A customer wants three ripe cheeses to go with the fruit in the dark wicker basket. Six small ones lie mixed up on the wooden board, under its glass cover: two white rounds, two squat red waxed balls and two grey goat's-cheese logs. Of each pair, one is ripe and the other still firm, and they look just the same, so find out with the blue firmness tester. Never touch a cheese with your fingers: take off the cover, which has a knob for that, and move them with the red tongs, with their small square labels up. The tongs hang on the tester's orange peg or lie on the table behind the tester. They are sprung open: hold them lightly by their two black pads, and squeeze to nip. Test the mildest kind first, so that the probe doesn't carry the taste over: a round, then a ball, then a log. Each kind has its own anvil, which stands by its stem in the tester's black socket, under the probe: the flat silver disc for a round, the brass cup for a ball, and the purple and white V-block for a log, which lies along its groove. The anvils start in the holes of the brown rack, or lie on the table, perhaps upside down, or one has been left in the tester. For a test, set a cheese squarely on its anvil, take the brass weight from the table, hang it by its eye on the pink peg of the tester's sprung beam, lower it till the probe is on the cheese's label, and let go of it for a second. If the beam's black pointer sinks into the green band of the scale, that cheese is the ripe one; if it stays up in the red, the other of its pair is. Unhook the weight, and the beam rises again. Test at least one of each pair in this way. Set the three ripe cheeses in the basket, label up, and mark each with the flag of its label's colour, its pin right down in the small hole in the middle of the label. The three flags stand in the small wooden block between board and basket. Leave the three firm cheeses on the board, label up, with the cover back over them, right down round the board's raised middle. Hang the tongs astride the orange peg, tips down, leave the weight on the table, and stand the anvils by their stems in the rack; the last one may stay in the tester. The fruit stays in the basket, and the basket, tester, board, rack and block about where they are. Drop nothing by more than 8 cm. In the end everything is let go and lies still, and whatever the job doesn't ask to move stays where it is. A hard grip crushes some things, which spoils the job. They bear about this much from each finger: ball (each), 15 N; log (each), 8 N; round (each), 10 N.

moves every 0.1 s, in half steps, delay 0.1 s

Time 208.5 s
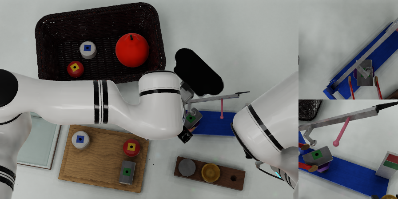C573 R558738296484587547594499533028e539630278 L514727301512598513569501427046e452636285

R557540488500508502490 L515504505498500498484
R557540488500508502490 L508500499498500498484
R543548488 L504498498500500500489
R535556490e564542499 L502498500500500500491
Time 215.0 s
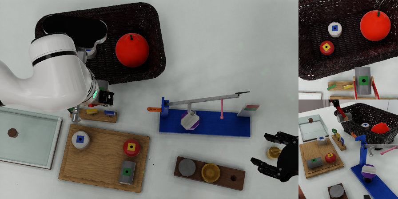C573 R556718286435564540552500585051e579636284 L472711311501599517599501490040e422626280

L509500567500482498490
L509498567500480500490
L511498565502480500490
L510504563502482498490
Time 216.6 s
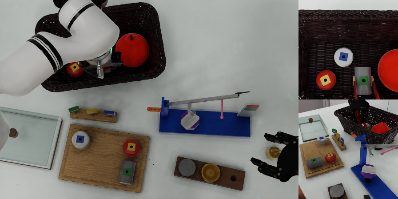C573 R556718286435564540552500585051e579636284 L474733336497598517599500515040e441640284

L500518500
L500516500
L498516502
L500514502
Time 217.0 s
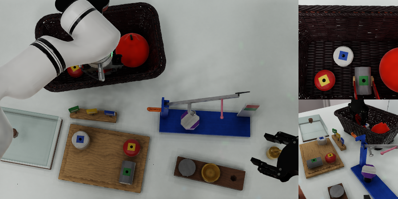C573 R556718286435564540552500585051e579636284 L474736336498598517599500515040e442641283

L500510500500500500508
L500508500
L500506500
hold
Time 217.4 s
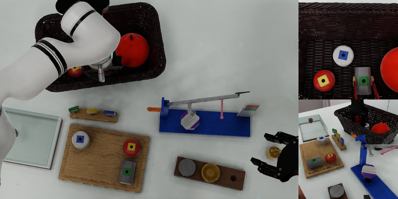C573 R556718286435564540552500585051e579636284 L474737336498599517599500515041e443642283

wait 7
L500500500500498500509
hold
hold
hold
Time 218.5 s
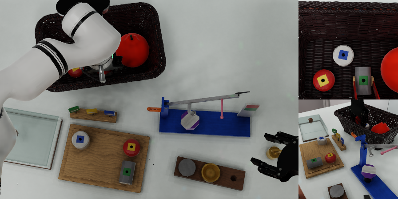C573 R556718286435564540552500585051e579636284 L474738336497598517599500516041e443642283

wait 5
L500474500
L500448500
L501416506
L498396504
L501406490498488496490
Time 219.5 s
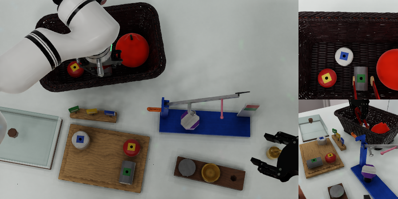C573 R556718286435564540552500585051e579636284 L474726336497599517599500516041e440637284

L503426472493474493490
L504450459491470489488
L504464459491470489491
L502478458489468489509e477508492
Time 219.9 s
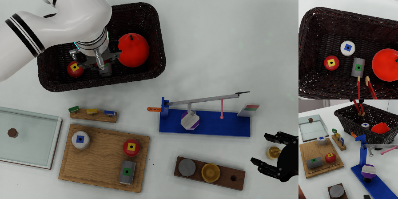C573 R556718286435564540552500585051e579636284 L475712330500599512594495534036e436630285

L504480459489466489509e479512492
L506488461489466489506
L508494465491468489500
L511502469491468489500
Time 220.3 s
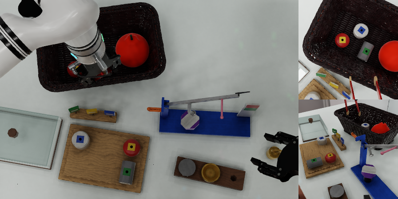C573 R556718286435564540552500585051e579636284 L477708321506600505581492558046e432631283

L513508473489468489500
L520518476489468487500
L524526477489468487500
L526532481491466487500
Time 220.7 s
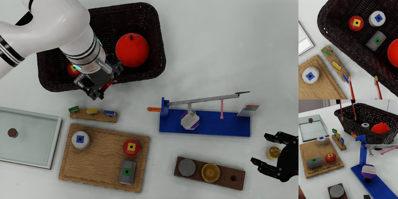C573 R556718286435564540552500585051e579636284 L480711316514599500564491577046e429635282

L529536485491466489500
L529540487489468489500
L531542489491468487500
L529542489491466487500
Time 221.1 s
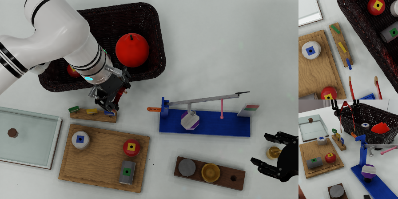C573 R556718286435564540552500585051e579636284 L486718313522598498542493591046e429641280

L529542489489466489500
L529540489489466489500
L529540489491468487500e501548474
L537534490493474491500e512542479
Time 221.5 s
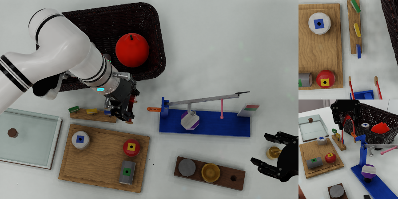C573 R556718286435564540552500585051e579636284 L492726311531595497517497599046e430649277

L547528489495482492500
L552516493497492494500
L544510496
L530510501
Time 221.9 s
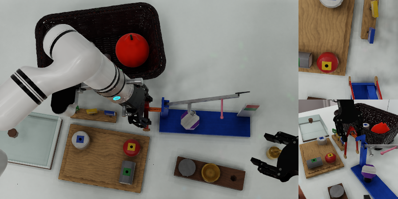C573 R556718286435564540552500585051e579636284 L500732310535594498505501600046e433655274

L514516501
L502512500502500500516
L502502500500500500516
L500500500500500500509
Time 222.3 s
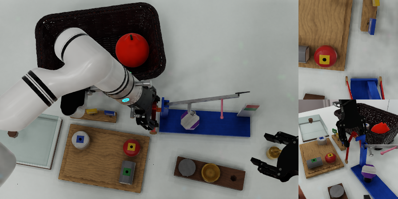C573 R556718286435564540552500585051e579636284 L503734310535594498505500600056e436656275

hold
hold
hold
hold
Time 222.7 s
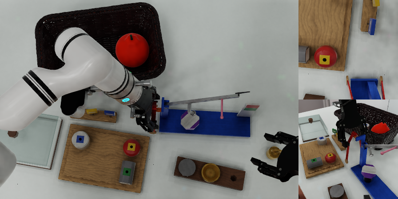C573 R556718286435564540552500585051e579636284 L503734310535594498506500600061e435655275

L482460502500496500500
L464420504500490500500
L457438508502476500475
L459474508502466500475
L462494506500462500484
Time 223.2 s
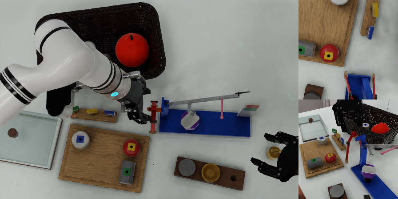C573 R556718286435564540552500585051e579636284 L498722310536593503492500600045e429653274

L467498507500462500500
L470504505502464500500
L470508505502462500500e487528469
L474510505502462500500e495532470
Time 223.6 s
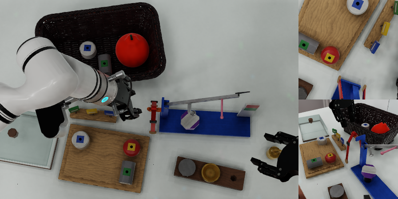C573 R556718286435564540552500585051e579636284 L491722312534593513464499593036e423656269

L478512502500462500500
L480514504500464500500
L478518504500464500500
L480520500500462500500
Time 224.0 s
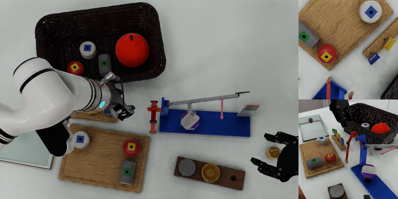C573 R556718286435564540552500585051e579636284 L487725313529593523439499579036e423661263

L482520500500462500500
L484522500502464500500
L482522502502464500500
L482522500500462500500
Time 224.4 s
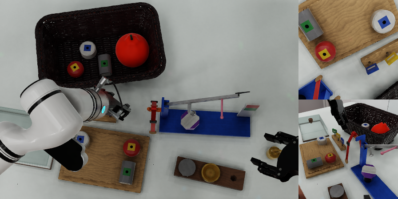C573 R556718286435564540552500585051e579636284 L483729314522593531419499558036e424667258

L484522502500462500500
L492514499500480500500e518520482
L492514499500482500500e516516484
L488514501500474498500
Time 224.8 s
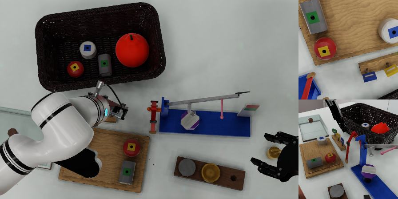C573 R556718286435564540552500585051e579636284 L480732314515592536408499539036e428671254

L490516499500478500500
L492510499500488500500
L494508497500488500500
L492510501500482500500
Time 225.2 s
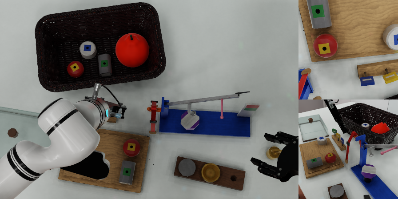C573 R556718286435564540552500585051e579636284 L478734315510592538403500526036e430673252

L494512499498482500500e504500504
L490512499500482500500e501498506
L492506503500492502500
L496502502
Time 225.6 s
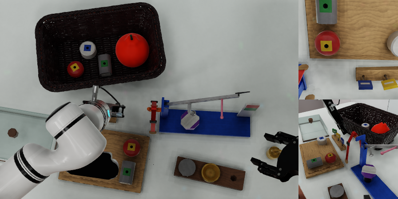C573 R556718286435564540552500585051e579636284 L477737314506592538401500514036e431674252

hold
hold
hold
L501522492
L500544484494502501500
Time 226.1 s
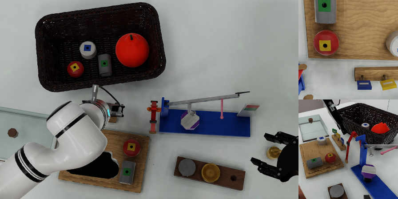C573 R556718286435564540552500585051e579636284 L477737315505592538401500513036e432674252

L501556492494500501500
L503554508
L503532506
L500518504e491492511
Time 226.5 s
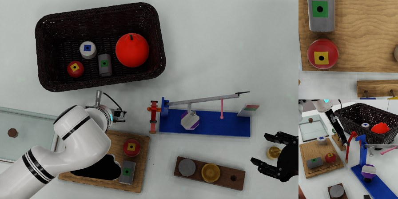C573 R556718286435564540552500585051e579636284 L477747314505593536401500514036e433675250

L503518508e491488515
L499510508500502500464
L500502504500502500464
L500500502500500500477
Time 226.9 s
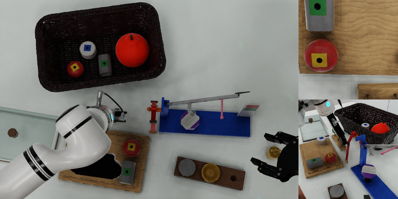C573 R556718286435564540552500585051e579636284 L477750315505593536401500514023e432674252

L500500502500500500477
L500500500500500500477
L500494500
L498490500
L498482502
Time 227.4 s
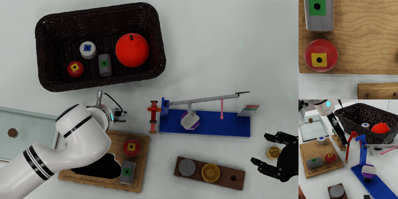C573 R556718286435564540552500585051e579636284 L477750315505593536401500514023e432674252

L498478502
L500466500
L500454500
L500470502e491486515
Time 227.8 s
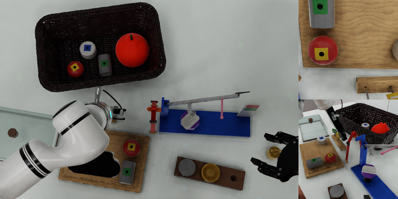C573 R556718286435564540552500585051e579636284 L477744315505593535401500514023e431673254

L498490502e493492509
hold
hold
hold
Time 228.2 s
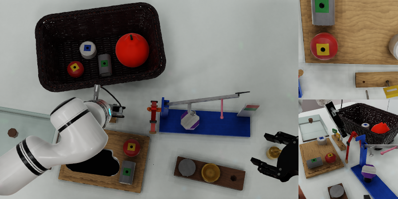C573 R556718286435564540552500585051e579636284 L477741315505593536401500514023e429671256

L479462510502498500490
L458424520502494500490
L447414530504494502490
L453420529504494502490
L460442538502494500490e492480521
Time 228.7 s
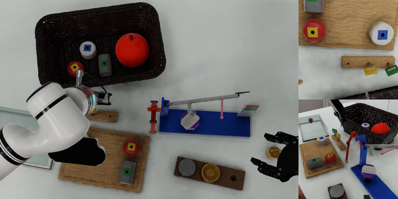C573 R556718286435564540552500585051e579636284 L469727319504593537401500510023e425666259

L471462547502496500490e502484520
L479490552500494500490
L488504562502494500490
L494512563
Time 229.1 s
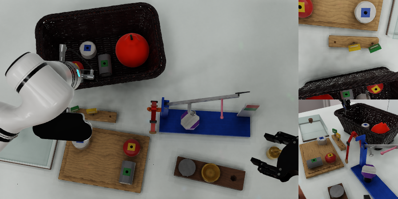C573 R556718286435564540552500585051e579636284 L463722329503592538400500507023e425662264

L496516563502496500490
L498518562
L500518562502496500490
L500520562e537492524
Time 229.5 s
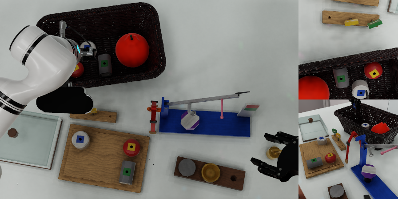C573 R556718286435564540552500585051e579636284 L461725343501592539400500504023e429660269

L502520562502496500490
L503512534
L504518524
L498532522
